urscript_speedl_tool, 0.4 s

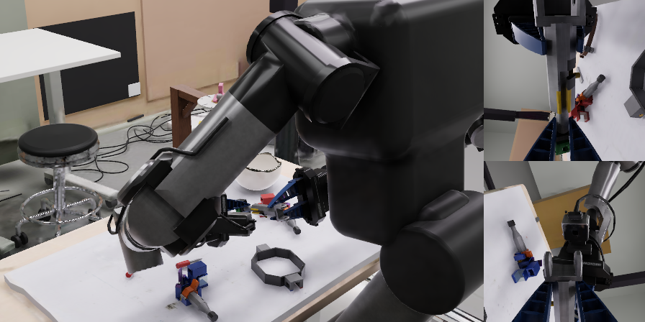R 66 618 1180, -79 10 -61, -23 -96 13, 22. L 5 636 1224, 72 15 68, 8 95 -29, 12. Camera 768, 0 40 92, 100 0 0

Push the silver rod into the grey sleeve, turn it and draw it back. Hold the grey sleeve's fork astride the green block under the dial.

speedl(in_tool([0.000, 0.001, 0.000, 0.00, 0.01, 0.00]), a=5) # right
rq_move(255) # right
speedl(in_tool([-0.010, 0.001, -0.001, 0.00, 0.00, 0.00]), a=5) # left
rq_move(255) # left
